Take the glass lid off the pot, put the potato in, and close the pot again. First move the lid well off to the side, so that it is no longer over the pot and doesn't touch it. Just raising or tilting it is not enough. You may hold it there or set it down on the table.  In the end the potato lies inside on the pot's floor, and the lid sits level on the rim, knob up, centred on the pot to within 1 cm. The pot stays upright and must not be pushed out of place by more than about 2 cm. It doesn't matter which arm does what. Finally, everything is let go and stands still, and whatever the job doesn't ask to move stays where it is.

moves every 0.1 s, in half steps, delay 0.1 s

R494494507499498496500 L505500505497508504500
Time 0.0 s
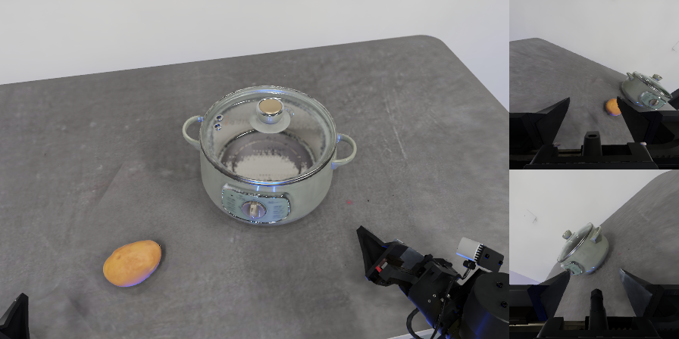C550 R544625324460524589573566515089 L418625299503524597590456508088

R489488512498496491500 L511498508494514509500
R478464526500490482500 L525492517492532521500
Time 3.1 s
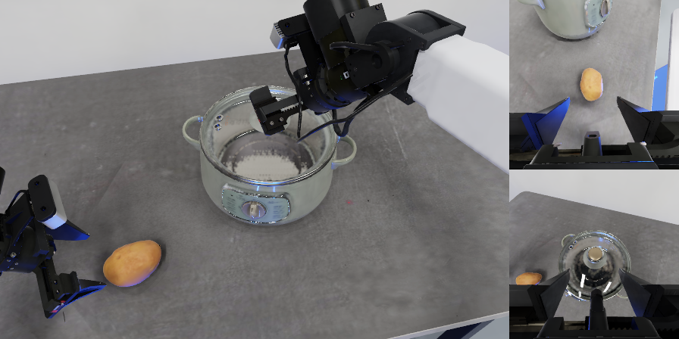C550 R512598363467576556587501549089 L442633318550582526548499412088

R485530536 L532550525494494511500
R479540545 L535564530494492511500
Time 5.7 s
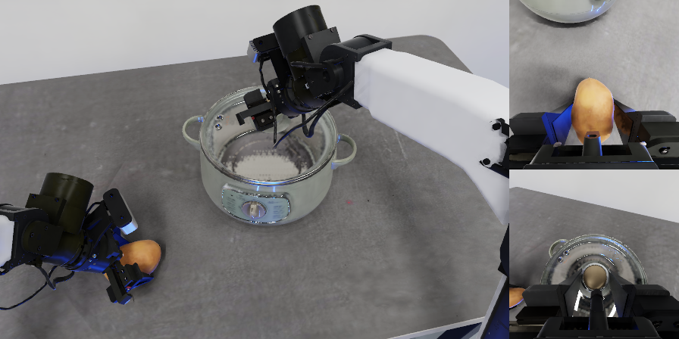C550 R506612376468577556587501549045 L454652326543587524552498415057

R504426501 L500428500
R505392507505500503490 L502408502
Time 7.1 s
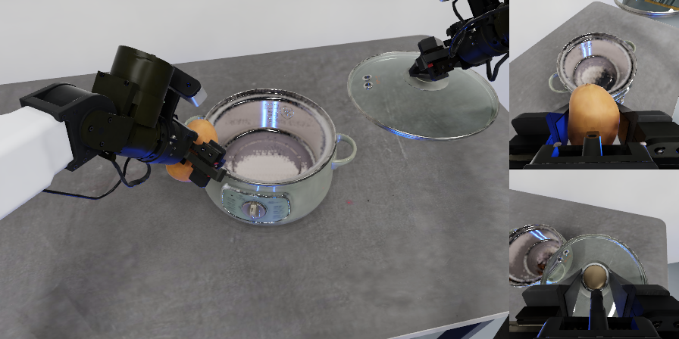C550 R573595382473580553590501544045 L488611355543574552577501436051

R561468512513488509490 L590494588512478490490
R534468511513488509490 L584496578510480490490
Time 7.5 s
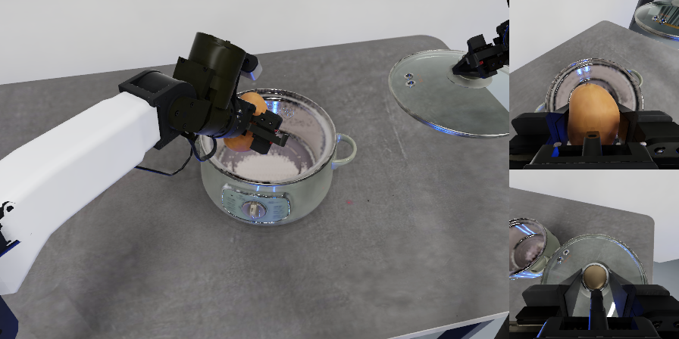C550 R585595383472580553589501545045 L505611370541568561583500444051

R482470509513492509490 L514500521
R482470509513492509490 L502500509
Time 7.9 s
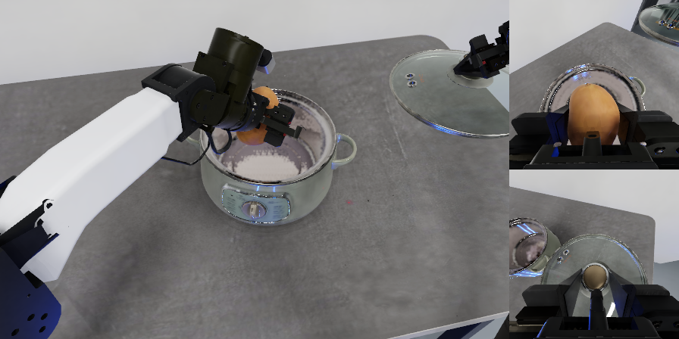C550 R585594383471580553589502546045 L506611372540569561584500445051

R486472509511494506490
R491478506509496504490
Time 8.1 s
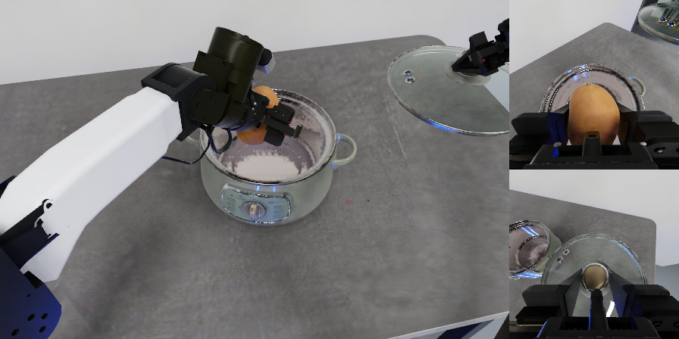C550 R583592383468577555588502548045 L506611372540568561584500445051

R496490501
hold
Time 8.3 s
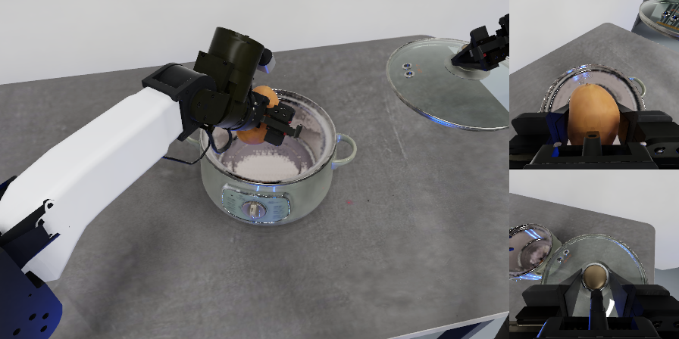C550 R583591384467576556587502549045 L506611372540568561584500445051

hold
hold
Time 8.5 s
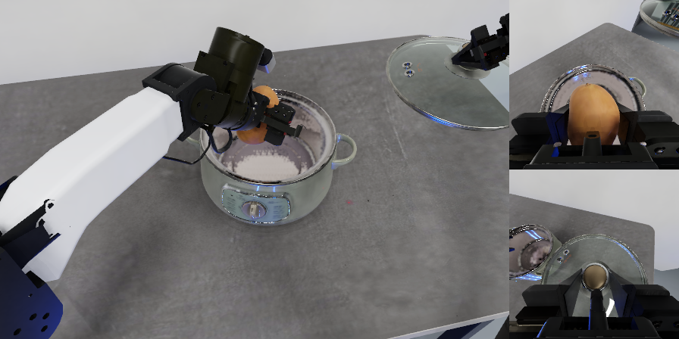C550 R583591384467576556587502549045 L506611372540568561584500446051

hold
hold
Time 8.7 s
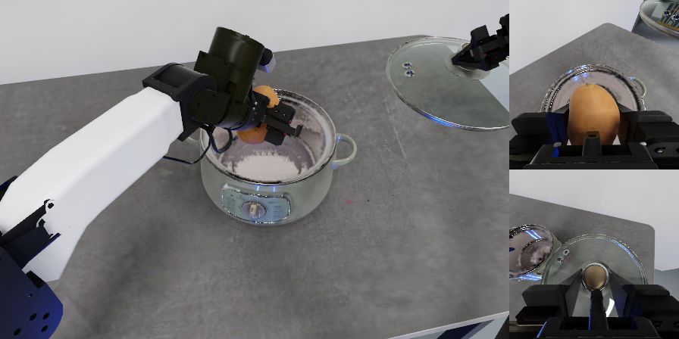C550 R583591384467576556587502549045 L506611372540568561584500446051

hold
hold
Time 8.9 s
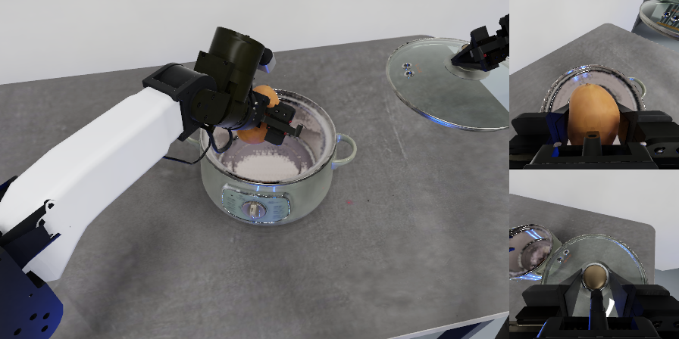C550 R583591384467576556587502549045 L506611372540568562584500446051

hold
L503512505
L504524509
L510552520
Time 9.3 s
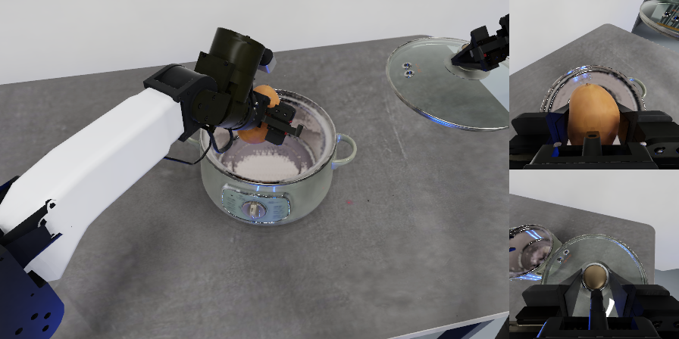C550 R583591384467576556587502549045 L507612373540568562584500446051

L517574528
L518590534498500500490
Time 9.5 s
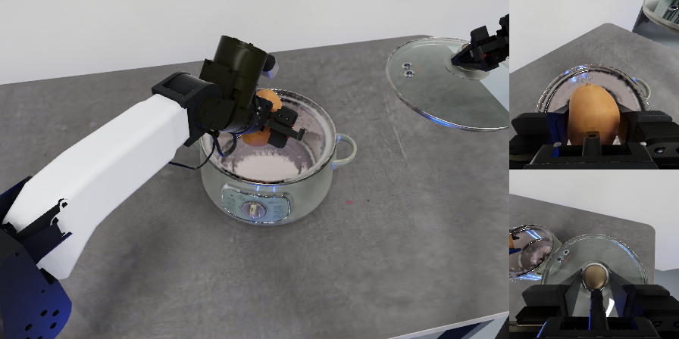C550 R583591384467576556587502549045 L509619376540568562584500446051

L519588537
L516566534
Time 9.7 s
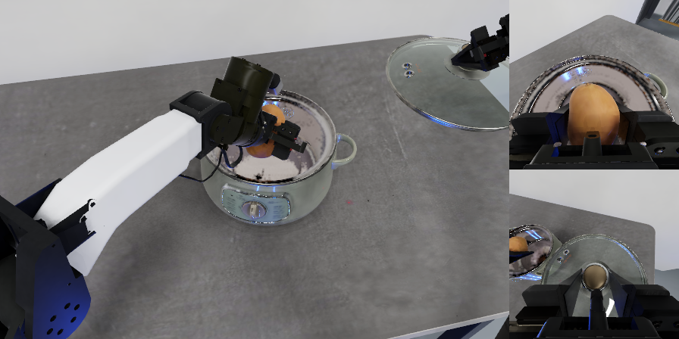C550 R583591384467576556587502549045 L510628379539569561584500446051

L513552527
L508532520
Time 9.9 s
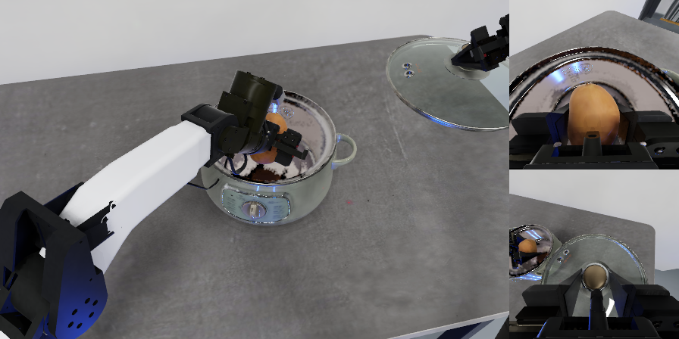C550 R583591384467576556587502549045 L512634381539569561584500446051

L505524515
L500512508
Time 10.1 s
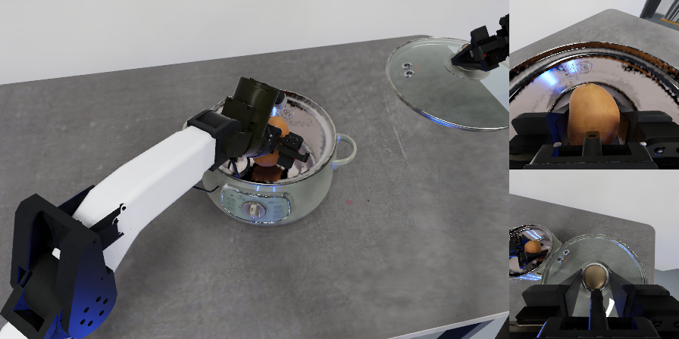C550 R583591384467576556587502549045 L513636383539568562584500446051

L499506504
hold
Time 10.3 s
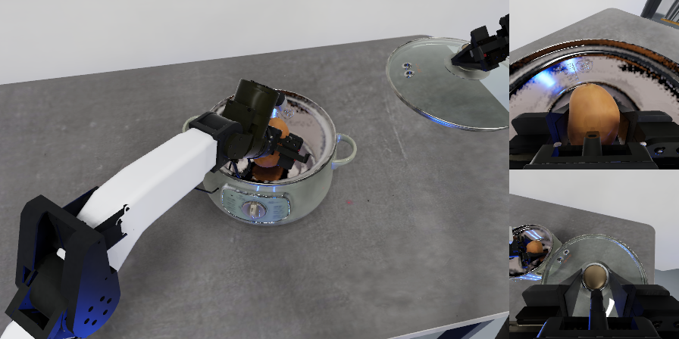C550 R583591384467576556587502549045 L513637383539568562584500446051

hold
hold
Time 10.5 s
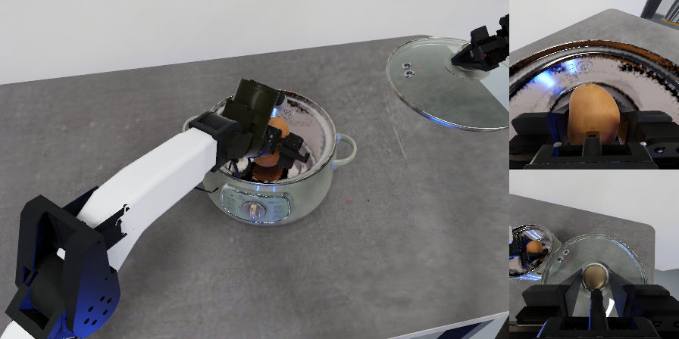C550 R583591384467576556587502549045 L513637383539568562584500446051

hold
hold
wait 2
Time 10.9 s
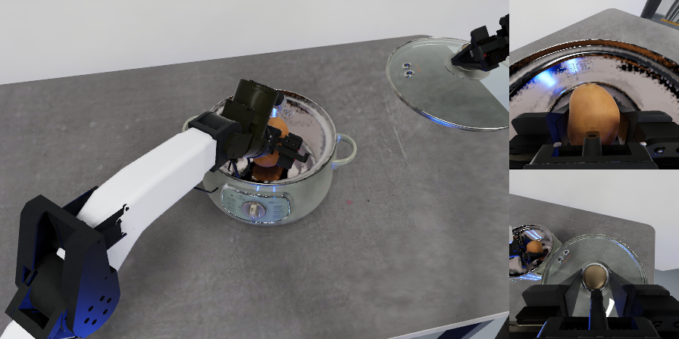C550 R583591384467576556587502549045 L512637383540568562584500446051

hold
L500500500500500500533
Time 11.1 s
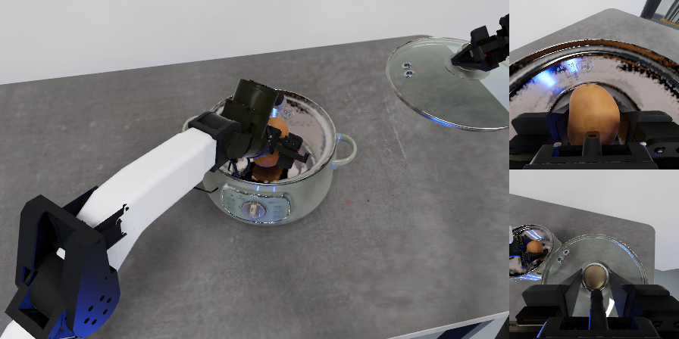C550 R583591384467576556587502549045 L513637383540568562584500446051

L500500500500500500533
L498500500500500500528
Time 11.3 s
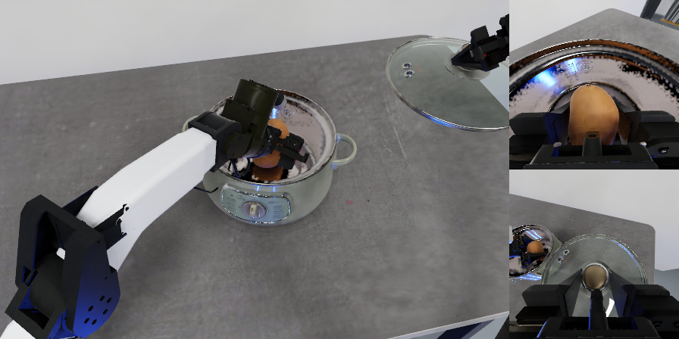C550 R583591384467576556587502549045 L513637383540568562584500446076

L498500500500500500508
hold
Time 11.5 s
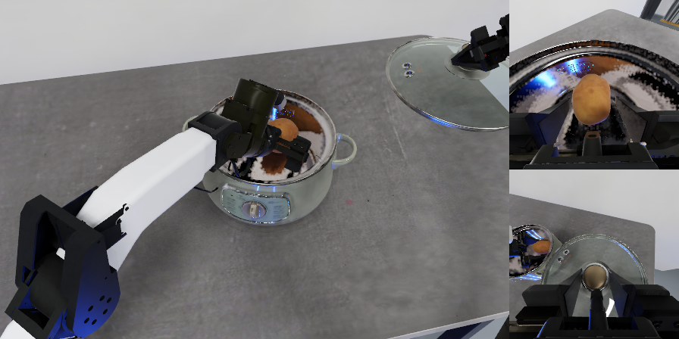C550 R583591384467576556587502549045 L512637383540568562584500446083

hold
hold
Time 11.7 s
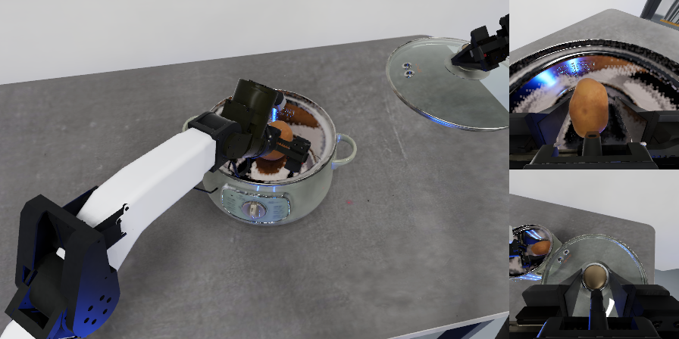C550 R583591384467576556587502549045 L512637383540568562584500446083

L496478491
L489456483
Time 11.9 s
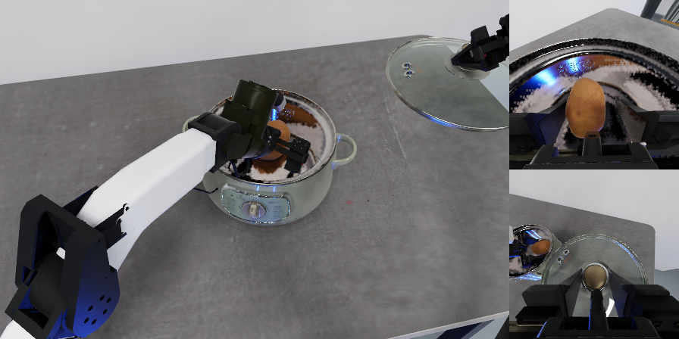C550 R583591384467576556587502549045 L512637383540568561584500446083

R490500500 L485422473
R478500500 L480404467
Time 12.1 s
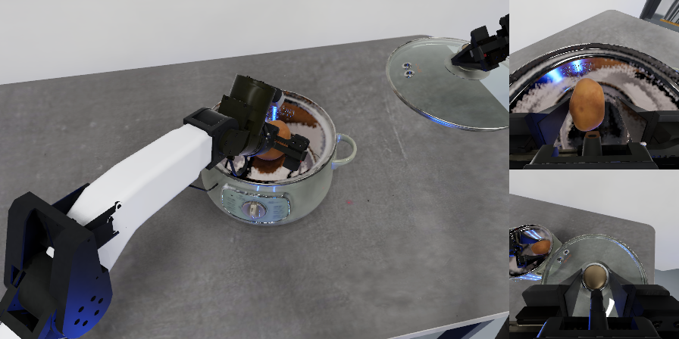C550 R583591384467576556587502549045 L511630381540568562584500446083

R450502496 L472396456500498500500
R432504494498502498490 L464396446
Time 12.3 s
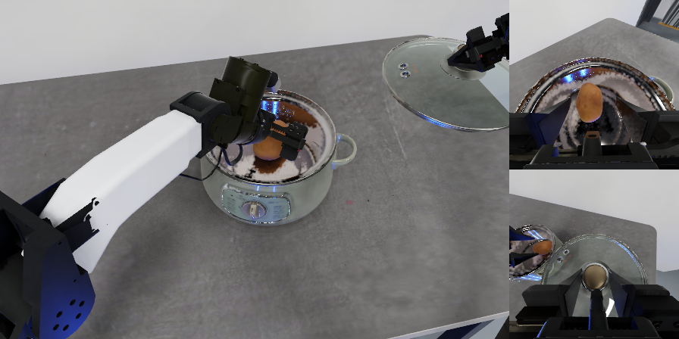C550 R578591383466575556587502550045 L508620377540567562584500446083

R405506493 L445422430500494500500
R391506494496504497490 L427448416500492500500
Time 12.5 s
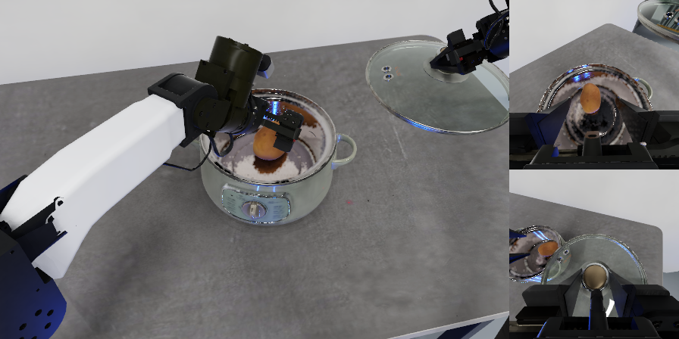C550 R569592382466576555586502551045 L504611370540567562584500446083

R375508493496504497490 L415474414502490498500
R371508492497506495490 L411482417504490499500
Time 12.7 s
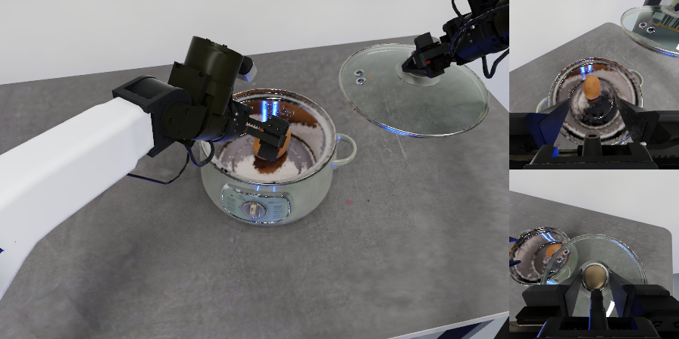C550 R556593380465577554585503552045 L496609361539568562585499448083

R369510492499508496490 L408488418505490497500
R371508494499510496490 L409490416505490497500
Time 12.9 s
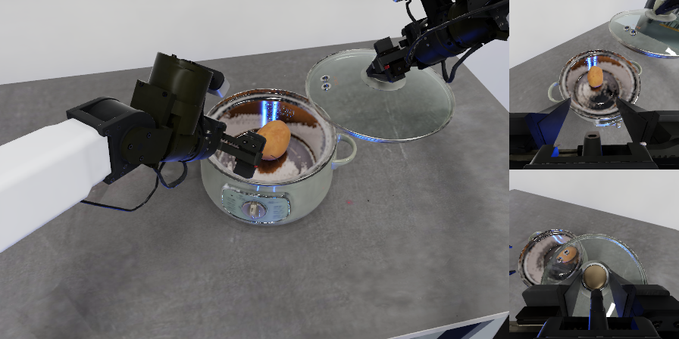C550 R542594379465578552585503553045 L487608352537568564587500450083

R372508497501510496490 L409492416505490497500
R372508499501510494490 L411492415504492499500
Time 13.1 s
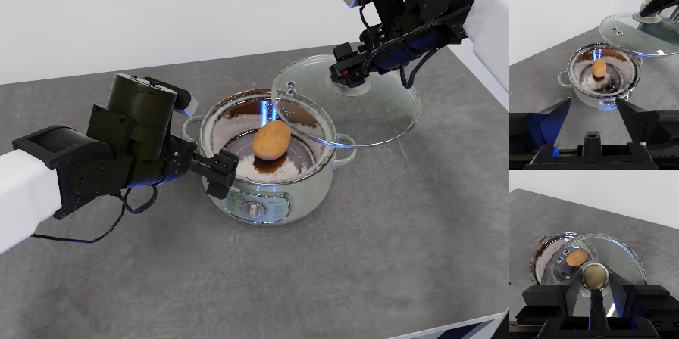C550 R528595376465579551585503553045 L478608344536567565588499453084

R381520504503510495490 L416494420504492499500
R391528506505512495490 L423494425504492499500
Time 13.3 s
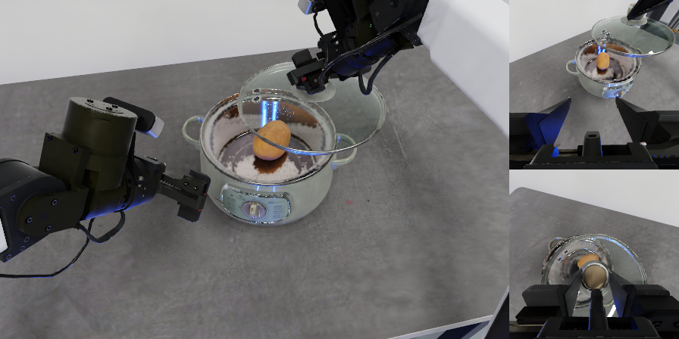C550 R515597375466580550584503553045 L470607335534566567589499455083

R433544511507512495490 L446496446502496498500
R466556516507512495490 L462496464502498498500
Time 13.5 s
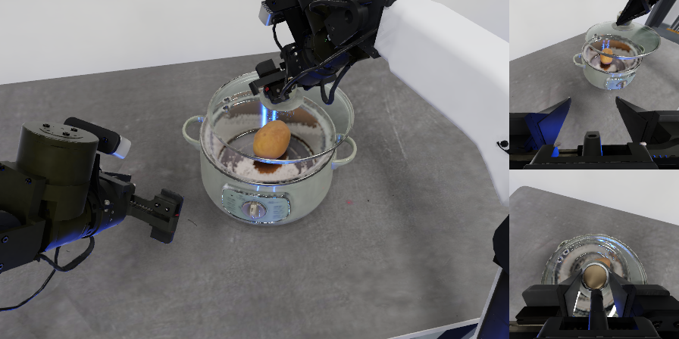C550 R505601374465580549584504554045 L464607330533565569590499457083

R496548520507512495490 L482500480
R508534520509512494490 L494498491
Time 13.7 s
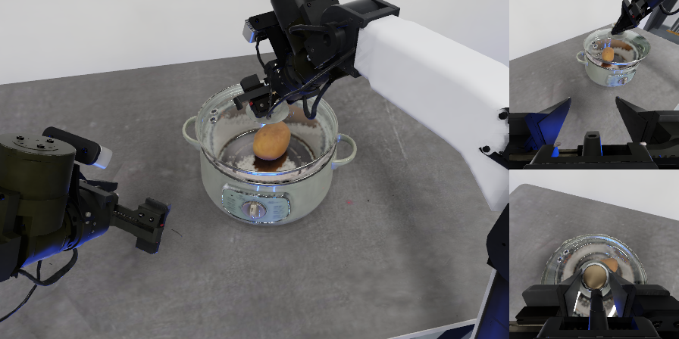C550 R504607374467580549585503552045 L462607328533565569591499458083

R509522518509508496490
R507516516509508496490
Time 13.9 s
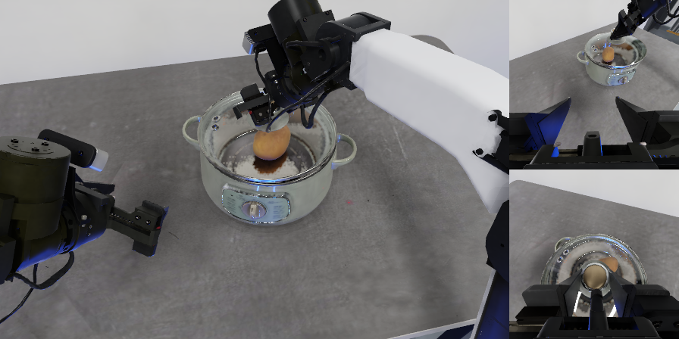C550 R504611374467580550586503551045 L462607328533564569591499458083

R507504516509506496490
R508502512505506495490
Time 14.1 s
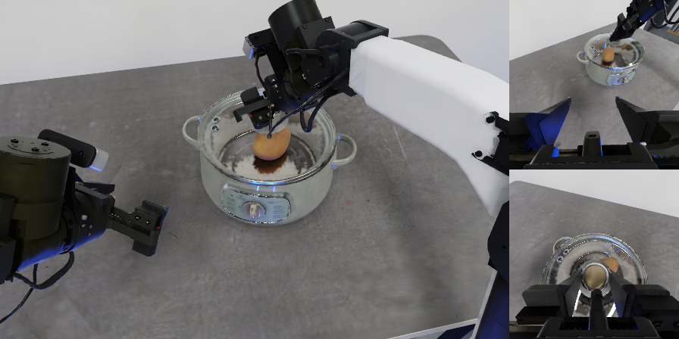C550 R504611375467579551586503551045 L461607328533565569591499458083

R508502510503506495490
R508502510505506495490
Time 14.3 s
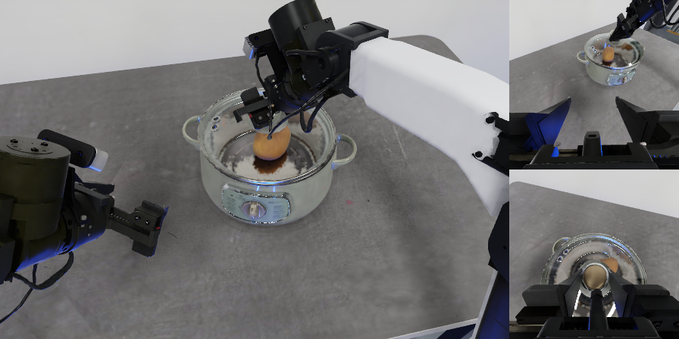C550 R504611375467579551586503551045 L461607327533565569591499458084

R508502510503506495490
R508502510503506495490
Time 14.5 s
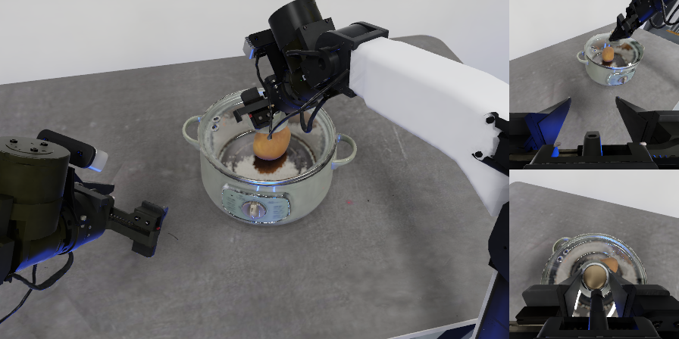C550 R504611375467579552586502551045 L461607327533565569590499457083

R507502507503506495490
R507500507503504496490
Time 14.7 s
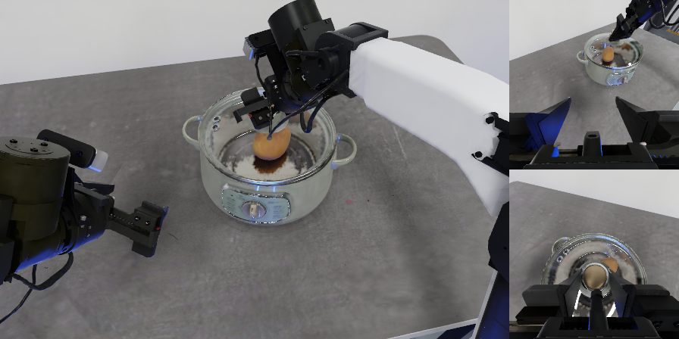C550 R505611375469579552587501550045 L461607327533565569590499457083

R503500505
R503500505
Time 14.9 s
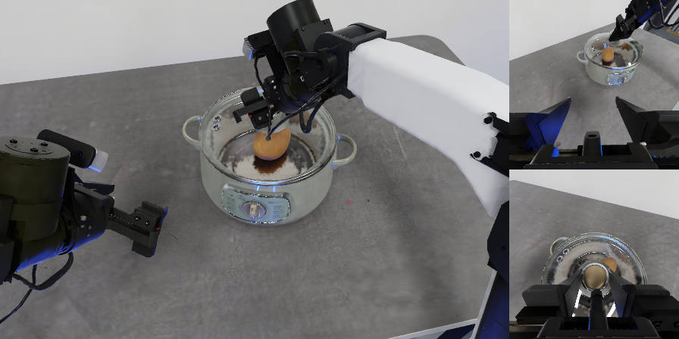C550 R505611375469579553587501550045 L462607327533565569590499457083

R503498505
R504498503
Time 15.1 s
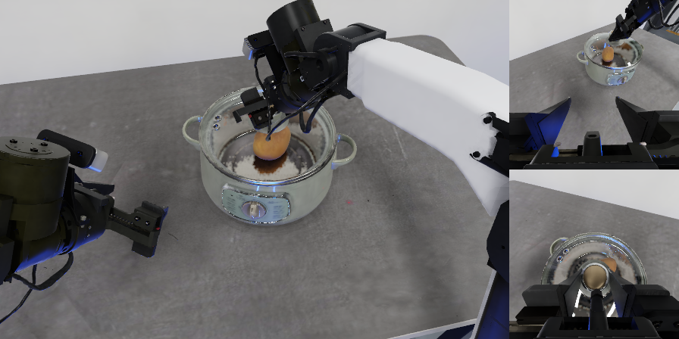C550 R505611376469579553587501550045 L462607327533565569590499457083

hold
hold
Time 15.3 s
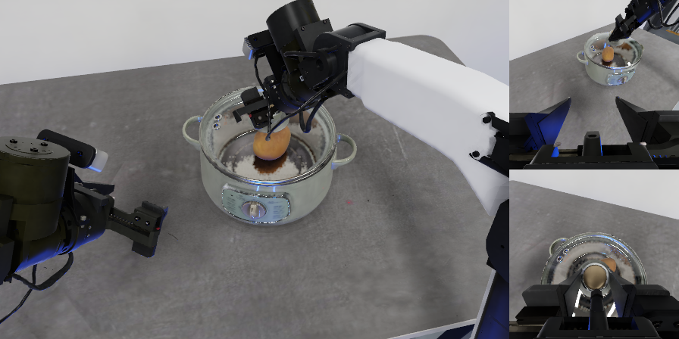C550 R505611376470579553587500549045 L462607327533565569590499457083

hold
hold
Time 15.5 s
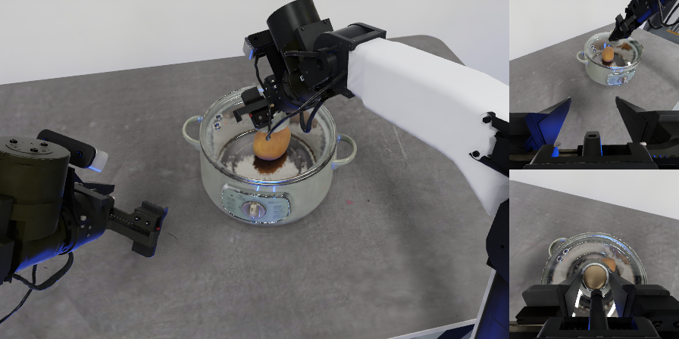C550 R505611376470579553587500549045 L462607327533565569590499457083

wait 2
R498500500500500500531
R498500500500500500531
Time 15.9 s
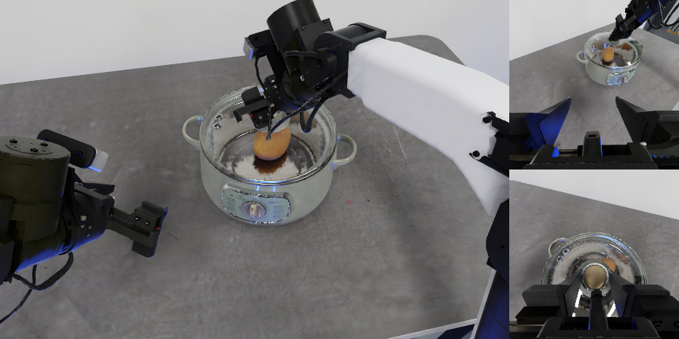C550 R505611376470579554587500549048 L462607327533565569590499457083

R500500498500500500526
R504518489493500496507
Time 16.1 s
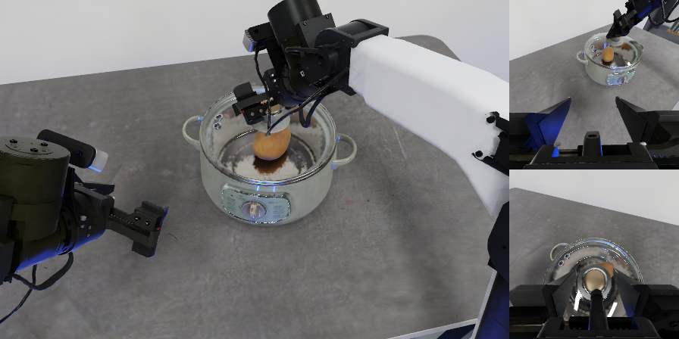C550 R504608378468576557587500549073 L462607327533565569590499457083

R504522489493500496500
R502520490495500497500
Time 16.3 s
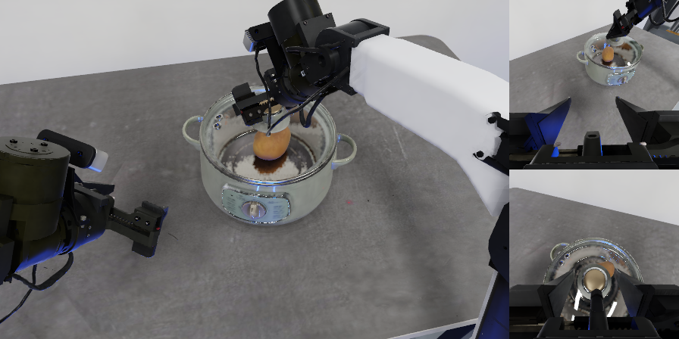C550 R505609377469577555587500549074 L462607327533565569590499457083

R501514494
R505488487
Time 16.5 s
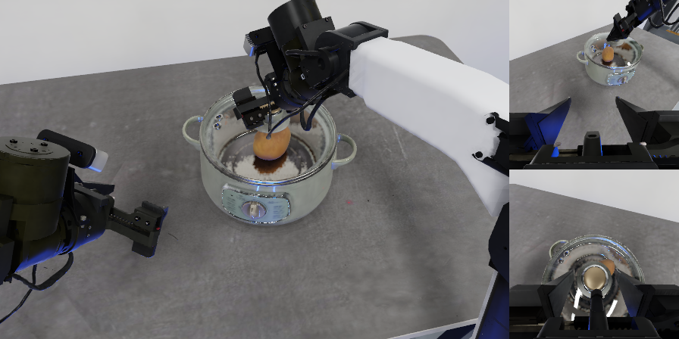C550 R505610376470578555587500549074 L462607327533565569590499457083

R510470480
R517440467
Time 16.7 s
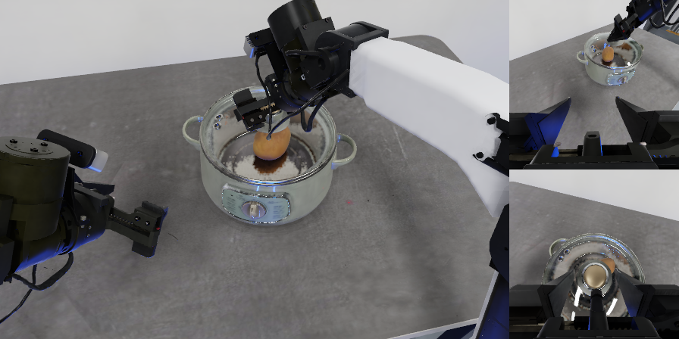C550 R506609374470579553587500549074 L462607327533565569590499457083

R522420462
R523418456
